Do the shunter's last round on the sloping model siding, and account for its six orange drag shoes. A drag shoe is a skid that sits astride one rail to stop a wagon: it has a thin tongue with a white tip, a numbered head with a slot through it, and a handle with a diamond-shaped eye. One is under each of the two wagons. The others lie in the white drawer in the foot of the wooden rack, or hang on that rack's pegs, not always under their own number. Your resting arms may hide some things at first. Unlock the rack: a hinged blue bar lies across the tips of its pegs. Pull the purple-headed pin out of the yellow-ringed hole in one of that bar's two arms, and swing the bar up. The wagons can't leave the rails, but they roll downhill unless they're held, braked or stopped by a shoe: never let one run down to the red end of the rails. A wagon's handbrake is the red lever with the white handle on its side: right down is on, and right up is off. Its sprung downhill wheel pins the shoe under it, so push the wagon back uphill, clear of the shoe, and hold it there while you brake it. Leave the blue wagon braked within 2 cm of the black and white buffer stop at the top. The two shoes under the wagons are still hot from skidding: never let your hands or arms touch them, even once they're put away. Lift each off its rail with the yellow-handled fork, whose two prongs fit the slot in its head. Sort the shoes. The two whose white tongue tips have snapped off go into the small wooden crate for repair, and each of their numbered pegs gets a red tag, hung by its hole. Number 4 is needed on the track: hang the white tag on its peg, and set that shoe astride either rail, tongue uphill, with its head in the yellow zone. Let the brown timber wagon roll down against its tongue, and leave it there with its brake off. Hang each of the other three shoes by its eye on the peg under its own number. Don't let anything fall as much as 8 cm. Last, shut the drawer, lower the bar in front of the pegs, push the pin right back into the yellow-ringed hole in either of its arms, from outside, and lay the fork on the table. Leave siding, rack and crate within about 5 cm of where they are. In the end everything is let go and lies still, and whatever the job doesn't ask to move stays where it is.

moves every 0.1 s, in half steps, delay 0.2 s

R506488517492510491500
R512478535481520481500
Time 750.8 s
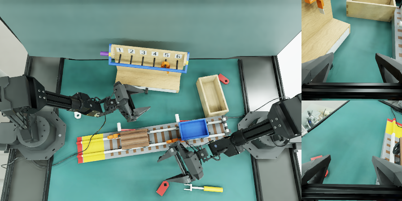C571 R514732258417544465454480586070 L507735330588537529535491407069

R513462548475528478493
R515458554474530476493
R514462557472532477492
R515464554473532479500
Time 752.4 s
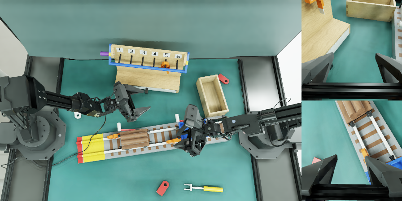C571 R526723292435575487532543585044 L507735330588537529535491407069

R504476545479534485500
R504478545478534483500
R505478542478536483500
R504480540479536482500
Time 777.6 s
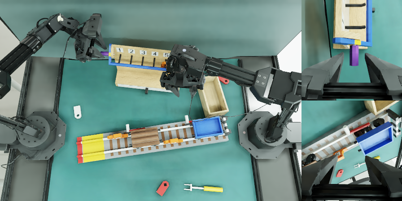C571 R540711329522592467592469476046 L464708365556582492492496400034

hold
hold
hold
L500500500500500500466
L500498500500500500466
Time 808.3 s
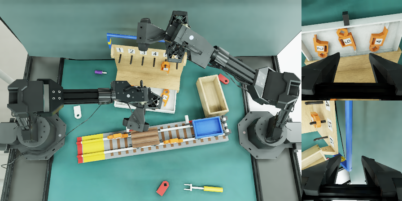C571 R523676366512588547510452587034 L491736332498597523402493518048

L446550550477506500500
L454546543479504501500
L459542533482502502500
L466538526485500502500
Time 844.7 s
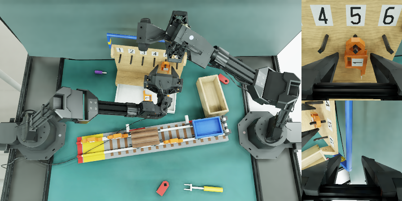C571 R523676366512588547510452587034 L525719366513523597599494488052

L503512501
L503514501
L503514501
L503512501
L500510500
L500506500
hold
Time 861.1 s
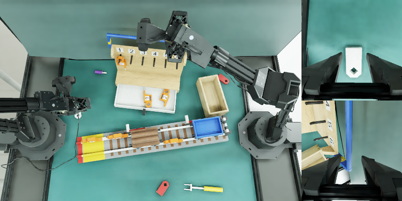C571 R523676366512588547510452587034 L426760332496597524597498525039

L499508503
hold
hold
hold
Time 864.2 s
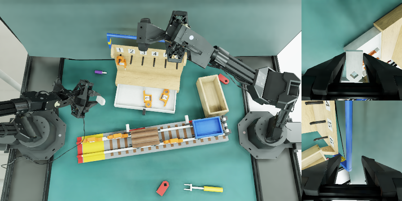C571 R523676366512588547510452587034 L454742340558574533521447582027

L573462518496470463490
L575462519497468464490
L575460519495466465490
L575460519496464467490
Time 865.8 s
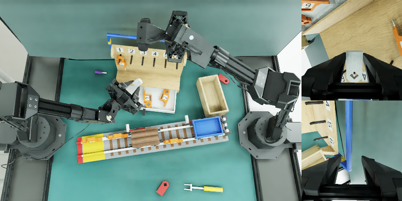C571 R523676366512588547510452587034 L491727350542541581421472555027

L550464504492460472490
L547464504492460472490
L544464503490460473490
L544466503490462473490
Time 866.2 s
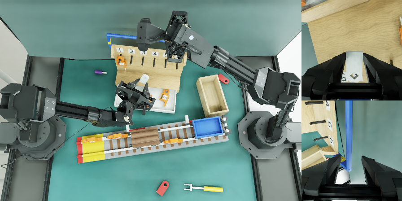C571 R523676366512588547510452587034 L498725351524540588406487531027

L540466503490466473490
L531468500493476478490
L522472505495486484490
L516476511497492488490
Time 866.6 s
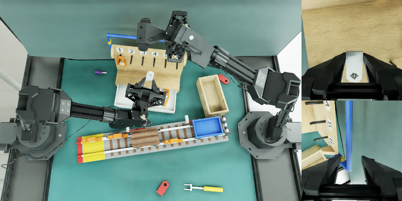C571 R523676366512588547510452587034 L502724351512543590401497515027

L516476514500496488490
L512478519501494490490
L510478520499494491490
L512476519499496491490
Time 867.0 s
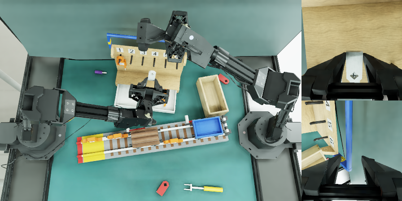C571 R523676366512588547510452587034 L504725353510544589401500511027

L510474513501498490490
L510472508501498490490
L511472503502500492490
L508472502502500492490
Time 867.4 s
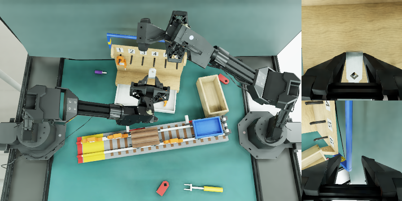C571 R523676366512588547510452587034 L504725355509544589400501510027

L508472502502500492490
L508472502502500492490
L507472503500500493490
L504476502
L501482502
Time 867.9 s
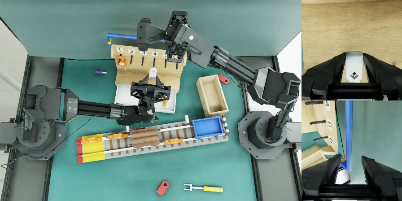C571 R523676366512588547510452587034 L505724355510544589400502510027

L500486500
L500492500
L500494500
hold
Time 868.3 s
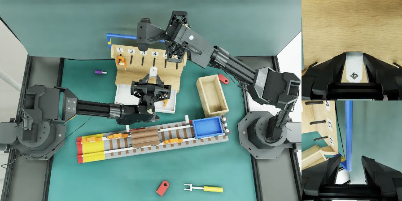C571 R523676366512588547510452587034 L505722355510544589401504509027

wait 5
L500504504
L499506510
L501506516
L500506514
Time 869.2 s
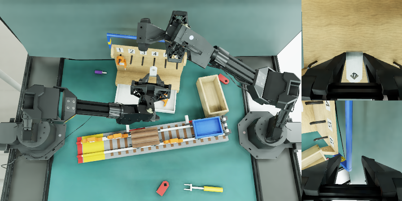C571 R523676366512588547510452587034 L505722356511544589401505509027

L500506507
L501506502
L502506499
L500506500
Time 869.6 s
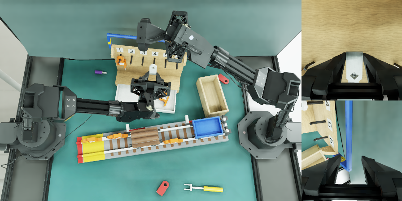C571 R523676366512588547510452587034 L505722357510544589401505509027

L502506499
L502506499
L502506499
L502506499
L501506497
L501508497
L499510498499498503490
L501510497
L501508497
L501504497
L501504497
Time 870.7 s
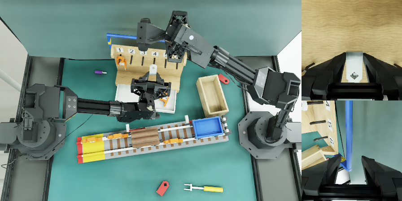C571 R523676366512588547510452587034 L505723357510544589400504509027

L501504497
hold
hold
hold
hold
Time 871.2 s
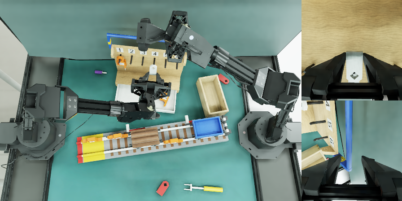C571 R523676366512588547510452587034 L505723357509544589400504508027

hold
L500500504
L502502511
L502502511
L501502513
L501504521
L500502519
L500502519
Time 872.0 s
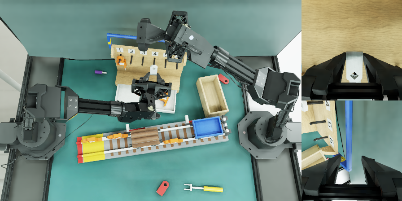C571 R523676366512588547510452587034 L506724358510544589400504509027

L501502521
L499500517
L500502519
L501502521
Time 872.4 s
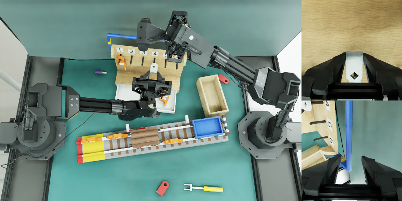C571 R523676366512588547510452587034 L506725360510544589400504509027

L499502517
L498500520
L499498522
L500500519
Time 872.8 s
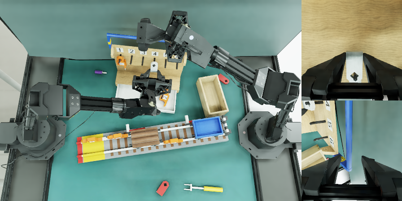C571 R523676366512588547510452587034 L506725362510544589400504509027

L498500515
L499498510
L499498506
L499498506
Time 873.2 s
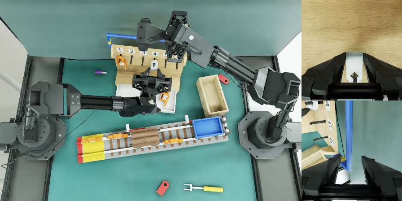C571 R523676366512588547510452587034 L506725364510544589400504509027

L499498506
L499500506
L499500506
hold
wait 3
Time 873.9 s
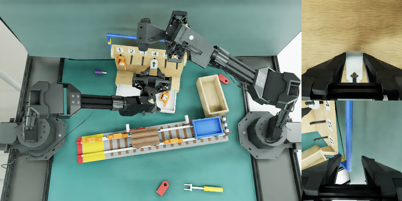C571 R523676366512588547510452587034 L506725364509544589400504509027

L500500500500500500514
L500500500500500500511
L500498500500500500509
hold
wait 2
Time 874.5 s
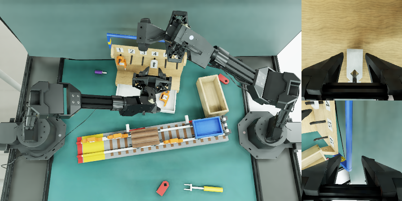C571 R523676366512588547510452587034 L506725364509544589400504509036

L497490480
L496480463
L496468441501506497500
L498456421502514496500
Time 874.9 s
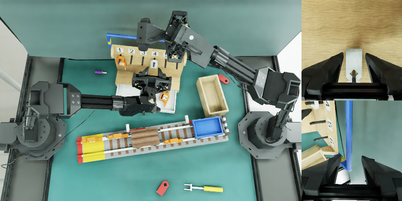C571 R523676366512588547510452587034 L505725362508544589400503508036

L495460435502512496500
L496464444504522495500
L498466447506532494500
L500464439506542491507
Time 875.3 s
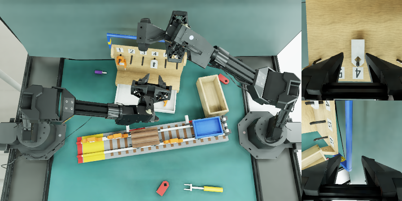C571 R523676366512588547510452587034 L506720352516543589401503516036

L503466432506546491507
L502470428506548491507
L501474429505548492505
L501480429503548493506
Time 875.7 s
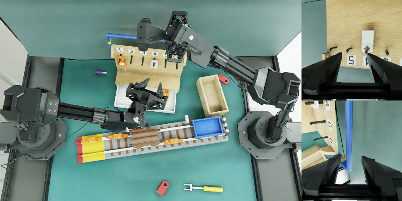C571 R523676366512588547510452587034 L508715343540538583409507541042

L501484426501548494505
L500490425501548494506
L501492422500546496505
L500496420499548498506
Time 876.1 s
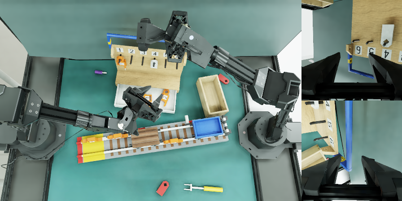C571 R523676366512588547510452587034 L510712332564535569425509565048

L500500417498548501505
L499506418499548503506
L499512416498548504505
L498516414497548507506
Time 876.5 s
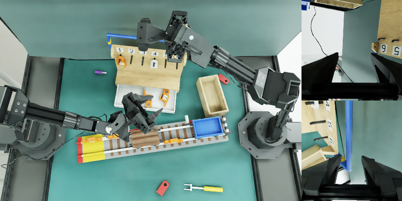C571 R523676366512588547510452587034 L513711319581535548446510583054

L497520415499546510505
L496526413498546513507
L496530411500546514505
L496536413499544517507
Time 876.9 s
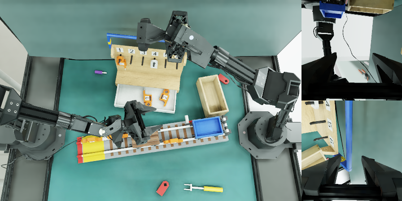C571 R523676366512588547510452587034 L515713305589539523471510595061

L494538414500544519505
L495546416502542522505
L499550416503542524500
L501536441502528518500
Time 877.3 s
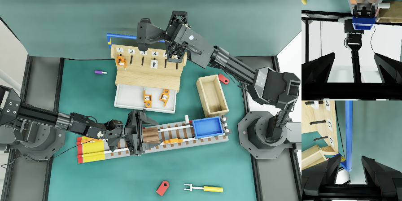C571 R523676366512588547510452587034 L515718291588548500496507600066

L502540442502526518500
L502546435504530521500
L501538448503522517500
L497542443504524518500
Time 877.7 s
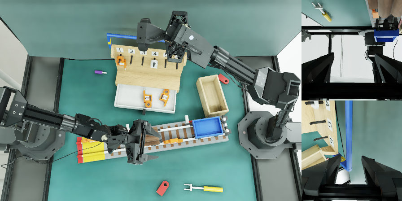C571 R523676366512588547510452587034 L515724280581557485514506599067

L500548439507528522500
L499542449505522520500
L498546444507522519500
L500552439509526522500
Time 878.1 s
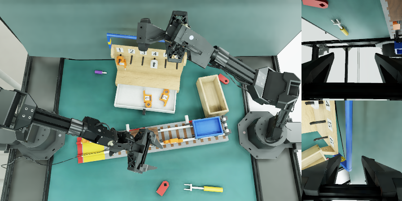C571 R523676366512588547510452587034 L515731271571566476528504596067

L499544449507522519500
L496546448508522521500
L497554443511524521500
L498548452509520518500
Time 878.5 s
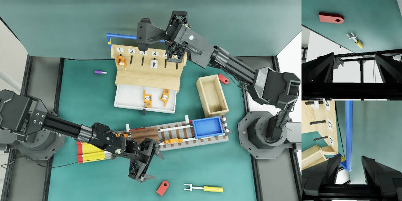C571 R523676366512588547510452587034 L516737263560575471540503591067

L497546450508518516500
L499544453510516515500
L500546458508514514500
L497534464505512511500
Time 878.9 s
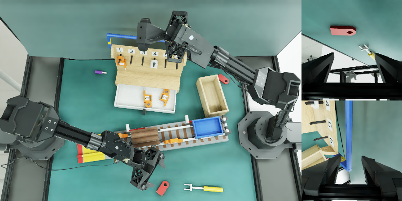C571 R523676366512588547510452587034 L516745256549582470551501586067

L500528474503506508500
L503528482
L504526483
L503522482
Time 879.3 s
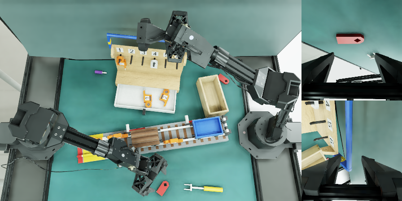C571 R523676366512588547510452587034 L517751252544585471555500583067

L504520483
L504518483
L502518485
L502516485
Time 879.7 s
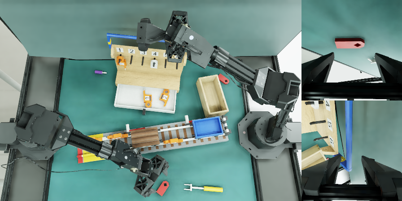C571 R523676366512588547510452587034 L518754251543585471555500583067

L499512487
L498506489
L495504489
L495504489
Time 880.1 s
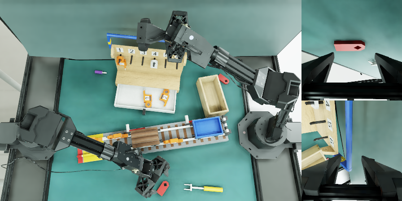C571 R523676366512588547510452587034 L519755251543585471555500583067

L495504489
L495504489
L496502490
L498500497
hold
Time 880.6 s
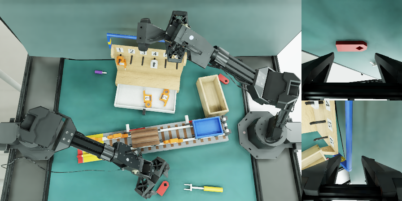C571 R523676366512588547510452587034 L518756249543585471555501583067

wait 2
L505510497
L507518493
L509514492
L509512492
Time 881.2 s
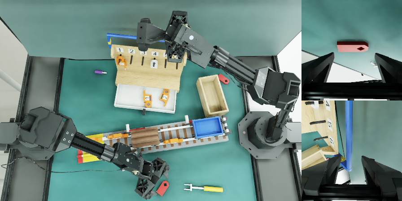C571 R523676366512588547510452587034 L519757249543586471555501584067

L510512494
L508512495
L507512496
L506512494
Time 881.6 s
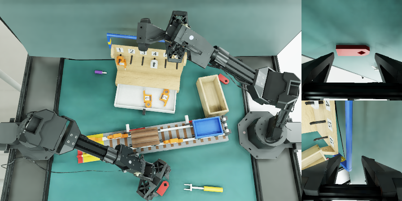C571 R523676366512588547510452587034 L520760248543586471555501584067

L507512493
L507506496
L503502498
hold
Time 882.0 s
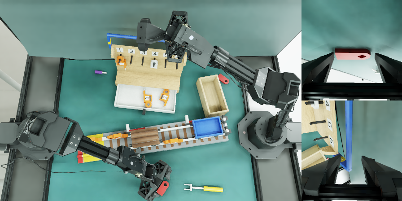C571 R523676366512588547510452587034 L521762247543586471555502584067

hold
L502498499500502500460
L500500500500502500460
L500498500500502500460
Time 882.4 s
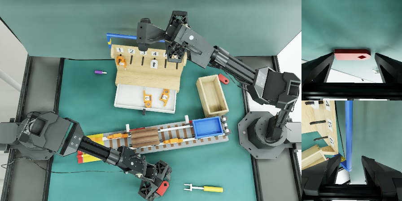C571 R523676366512588547510452587034 L521762247543585470555502584057

L500500500500500500460
L500500500500500500460
L498460508500500496490
L494424518500500493490
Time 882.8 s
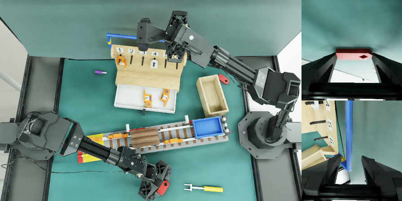C571 R523676366512588547510452587034 L521762247543585470555502583057

L486394549502498480490
L478382578502496468490
L474394606503492460490
L471404617507490458490
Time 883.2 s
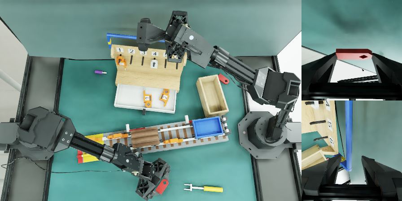C571 R523676366512588547510452587034 L519746254552580471556494583057

L471426605510488463490
L472442591512488469490
L471456579514490473490
L480472555510494482490
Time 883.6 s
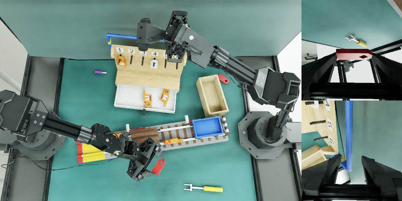C571 R523676366512588547510452587034 L516734269568569477549480585057

L480476559511492484490
L475478570516490481490
L474474580517488478490
L474476582522486479490
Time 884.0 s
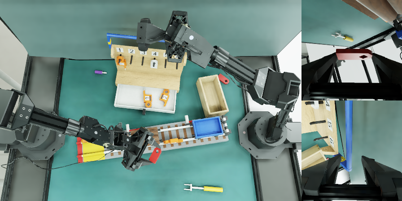C571 R523676366512588547510452587034 L513728280577562485543468585057

L470482585524484482490
L471486579518480484490
L472490583518478487490
L470492585523480488490
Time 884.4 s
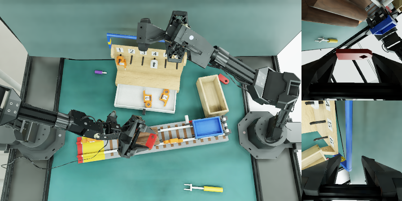C571 R523676366512588547510452587034 L508723295585552500530450581057

L473494578524482490490
L471496579525482491490
L471498582528480492490
L473498573525482494490
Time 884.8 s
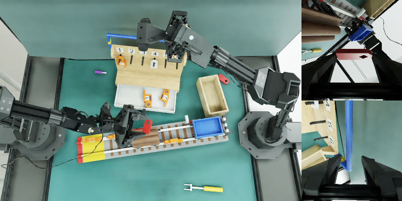C571 R523676366512588547510452587034 L505720306588546513520439577057

L473500573526480496490
L469498578531480497490
L473500566525482499490
L472498572526480500490
